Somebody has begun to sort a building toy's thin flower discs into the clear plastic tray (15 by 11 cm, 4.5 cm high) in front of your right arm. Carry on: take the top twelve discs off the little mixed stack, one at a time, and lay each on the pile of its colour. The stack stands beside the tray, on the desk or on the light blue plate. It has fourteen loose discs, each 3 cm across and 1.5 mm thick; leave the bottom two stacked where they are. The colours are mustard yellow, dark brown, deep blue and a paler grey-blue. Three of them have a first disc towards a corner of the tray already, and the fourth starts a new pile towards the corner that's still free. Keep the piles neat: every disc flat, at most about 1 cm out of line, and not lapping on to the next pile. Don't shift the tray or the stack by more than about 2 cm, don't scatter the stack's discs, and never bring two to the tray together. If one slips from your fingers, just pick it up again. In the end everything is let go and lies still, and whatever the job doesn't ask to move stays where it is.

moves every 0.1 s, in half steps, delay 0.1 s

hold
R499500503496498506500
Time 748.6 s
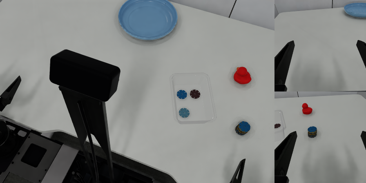C561 R567646283541504591591502459097 L415644345541503591591506459097

R500498504493498514500
R499494507488498520500
R497494508486498525500
R498492512482500531500
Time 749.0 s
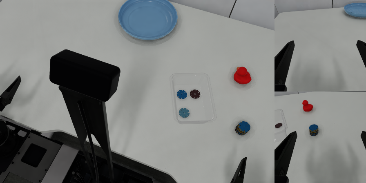C561 R568645284540513591590511458097 L415644345541503591591506459097

R498492516479500534500
R501492519476502537500
R501494523473504541500
R498496529471504542500
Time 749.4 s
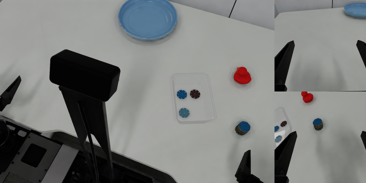C561 R568644287536535586584528453097 L415644345541503591591506459097

R502498532468510543500
R505500535466514544500
R505504539466518544500
R504510542463520543500
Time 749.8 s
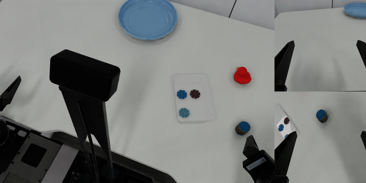C561 R568644292529559575571540442097 L415644345541503591591506459097

R503514544462518539500
R503518546460520535500
R501522545461522533500
R500526543461524531500
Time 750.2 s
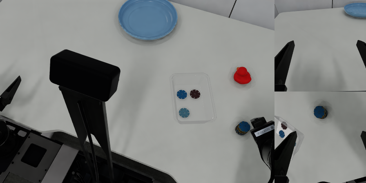C561 R570647300518585550543539419097 L415644345541503591591506459097

R499530541461524526500
R498532539463522521500
R497534536466520518500
R496534532467520515500
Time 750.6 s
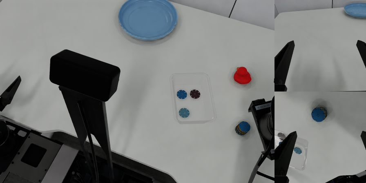C561 R570652307509596527523525406097 L415644345541503591591506459097

R496532527471518514500
R496528523476514510500
R496524517481512507500
R494518513485508506500
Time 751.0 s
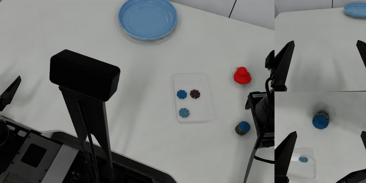C561 R570659312503600506505506400097 L415644345541503591591506459097

R495510509491504504500
R495504504
R496500501
R496500500
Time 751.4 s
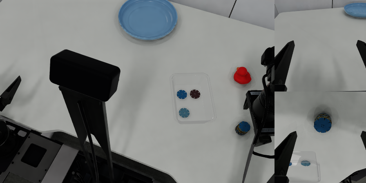C561 R570661314501600500502500400097 L415644345541503591591506459097

R496498500
R496498501
hold
hold
hold
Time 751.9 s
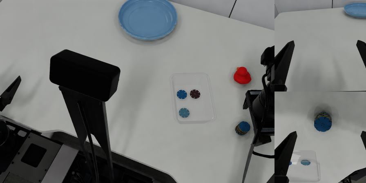C561 R570661314501600500502500400097 L415644345541503591591506459097

hold
R499510503500500500460
R498520505500500500460
R498522505501500502460
R497522503499500503479
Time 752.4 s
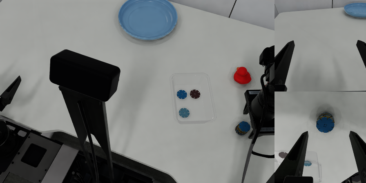C561 R569662315501600501502501400057 L415644345541503591591506459097

R499518503500500500492
R501518504
R501514504
R501512502
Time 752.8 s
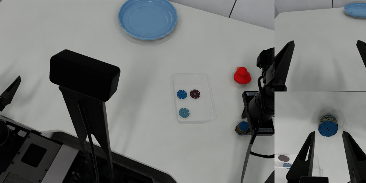C561 R569665316500600502503502400043 L415644345541503591591506459097

R503512501
R502508499498500501493
R502506499498500501493
hold
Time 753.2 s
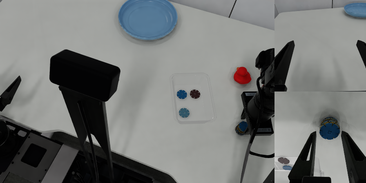C561 R569666316500600501503501400038 L415644345541503591591506459097

hold
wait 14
R500500500500500500491
R500500500500500500491
R500500500500500500495
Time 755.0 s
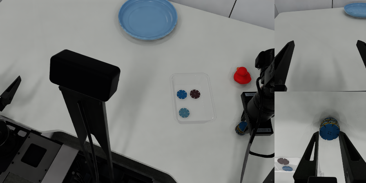C561 R569667316500600501503501400030 L415644345541503591591506459097

hold
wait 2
R500492500
R500482500
R496456501
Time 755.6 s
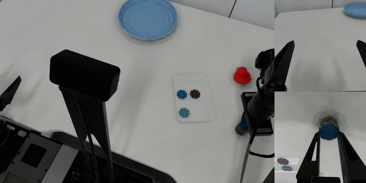C561 R569666316500600500503500400027 L415644345541503591591506459097

R492436507
R494454511
R495480509
R496496501
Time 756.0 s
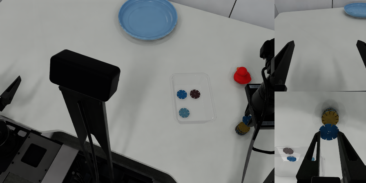C561 R569658317500600501502501400027 L415644345541503591591506459097

R497498499
R497498499
R497498499
R497498499
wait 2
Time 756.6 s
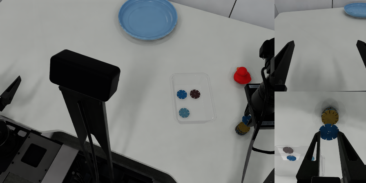C561 R568658317500600501503501400027 L415644345541503591591506459097

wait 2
R480496514
R458494530
R443496542
R440500543
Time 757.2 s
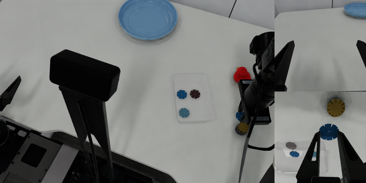C561 R564657319500600501501501400027 L415644345541503591591506459097

R438500544
R457500532
R457502532
R448502538
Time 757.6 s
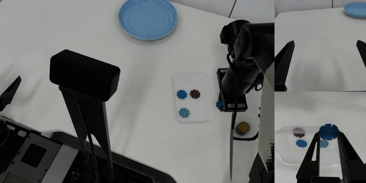C561 R553657327499600501503501400027 L415644345541503591591506459097

R438504544
R456504530
R462502528
R464500527
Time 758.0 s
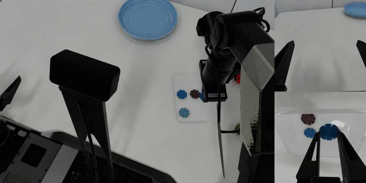C561 R542658334499600500502500400027 L415644345541503591591506459097

R462500530
R471504524
R478502520
R484502513
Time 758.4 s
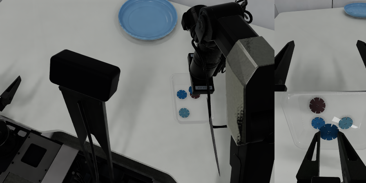C561 R536657338499600501502501400027 L415644345541503591591506459097

R485500512
R487500511
R487502511
R489502511
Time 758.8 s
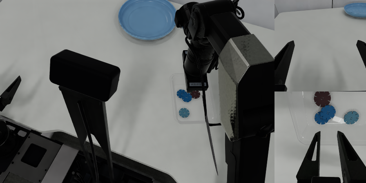C561 R533657341499600501502501400027 L415644345541503591591506459097

R489502511
R493502509
R496500506
hold
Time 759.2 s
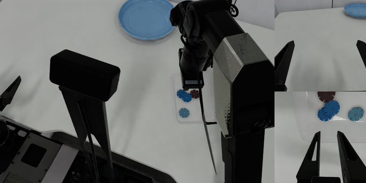C561 R531658342499600501503501400027 L415644345541503591591506459097

hold
hold
hold
R510522494
R517536489
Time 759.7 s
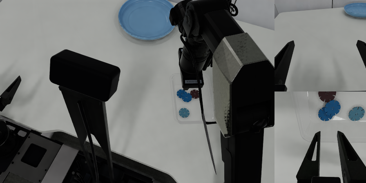C561 R531658342499600501503501400027 L415644345541503591591506459097

R517534484
R514526492
R507524497
R507524497
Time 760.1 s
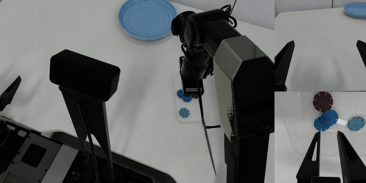C561 R532664341499600500503500400027 L415644345541503591591506459097

R507520497
R506514500
R504510500
R504510500
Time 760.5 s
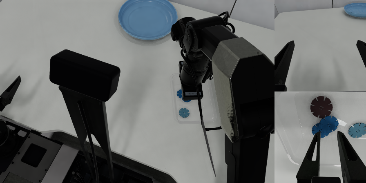C561 R533669340499600500503500400027 L415644345541503591591506459097

R504512500
R504510500
R504508500
R504506500
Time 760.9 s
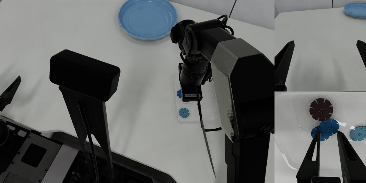C561 R533671340499600500503500400027 L415644345541503591591506459097

R504504500500500500515
R504502500500500500515
R505500502500500500508
R504500500
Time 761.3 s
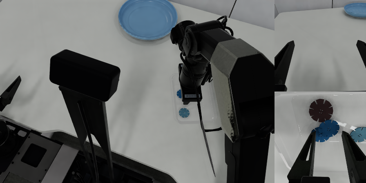C561 R533671340499600500503500400041 L415644345541503591591506459097

R504500500
hold
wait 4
R504496499511500500500
R510494498520500503500
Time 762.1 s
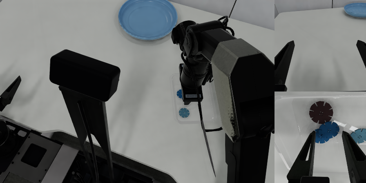C561 R533672340499600501503501400041 L415644345541503591591506459097

R509492494514500503494
R505498496504500500494
R498504501
R498508501
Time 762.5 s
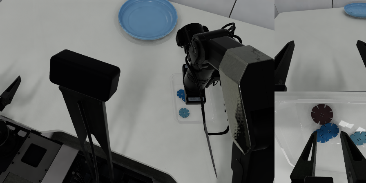C561 R535670340498599510503510401036 L415644345541503591591506459097

R498506501
hold
hold
hold
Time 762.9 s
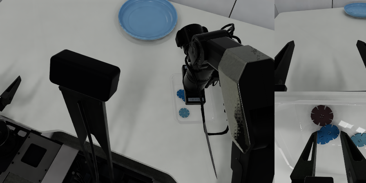C561 R535671340498600510503510401036 L415644345541503591591506459097

hold
hold
R498502501
R498504501
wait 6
R500500500500500500491
R500500500500500500491
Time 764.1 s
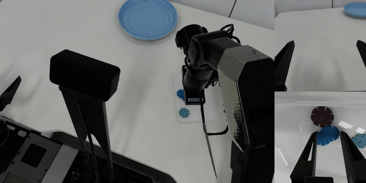C561 R535672340498600510503510400034 L415644345541503591591506459097

R500500500500500500495
hold
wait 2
R500490500
R500482500
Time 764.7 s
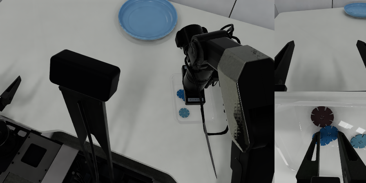C561 R535672340499600509503509400028 L415644345541503591591506459097

R500474500491500499500
R500470500481500497500
R500482504488500498500
R499494507
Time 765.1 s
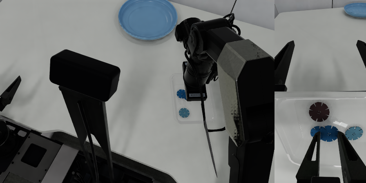C561 R535667339500600502503502400028 L415644345541503591591506459097

hold
hold
hold
hold
